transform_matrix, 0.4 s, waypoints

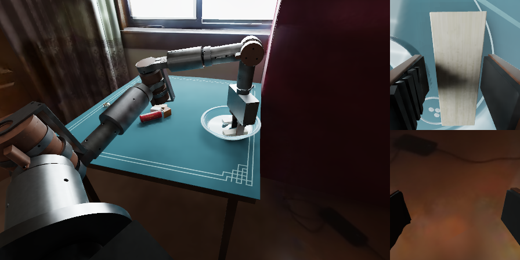R 652 -465 -364, 73 -1 -69, 1 -100 3, 72. L 661 298 32, 0 0 -100, -60 -80 0, 37. Base. Head 41 37. Camera 133 49 439, 61 53 -59, 65 -76 -1
right matrix: 0.688 0.011 0.726 0.652 0.027 -1.000 -0.010 -0.465 0.725 0.027 -0.688 -0.364; gripper: 0.072
left matrix: 0.798 -0.603 -0.001 0.661 -0.603 -0.798 -0.002 0.298 0.000 0.002 -1.000 0.032; gripper: 0.037
base: 0.000 0.000 0.000
head: 0.710 0.649

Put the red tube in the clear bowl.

right matrix: 0.687 0.012 0.726 0.652 0.027 -1.000 -0.010 -0.465 0.726 0.027 -0.687 -0.364
left matrix: 0.801 -0.599 -0.006 0.661 -0.599 -0.801 -0.003 0.300 -0.003 0.006 -1.000 0.039
head: 0.707 0.647
